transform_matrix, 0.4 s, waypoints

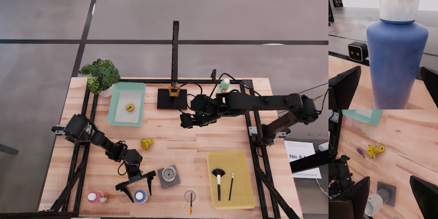R 8 -74 232, 0 58 -82, 33 -77 -54, 49. L -271 122 79, -91 -35 -23, -36 93 -1, 76. Camera -296 12 1025, 43 2 -90, 1 -100 -1
right matrix: 0.944 0.329 0.004 0.008 0.266 -0.772 0.577 -0.074 0.193 -0.544 -0.817 0.232; gripper: 0.049
left matrix: -0.218 -0.361 -0.907 -0.271 -0.079 0.933 -0.352 0.122 0.973 -0.005 -0.232 0.079; gripper: 0.076

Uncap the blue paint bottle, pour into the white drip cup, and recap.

right matrix: 0.944 0.329 0.004 0.008 0.267 -0.772 0.577 -0.074 0.193 -0.544 -0.817 0.232; gripper: 0.050
left matrix: -0.217 -0.363 -0.906 -0.270 -0.080 0.932 -0.354 0.122 0.973 -0.004 -0.231 0.080; gripper: 0.036
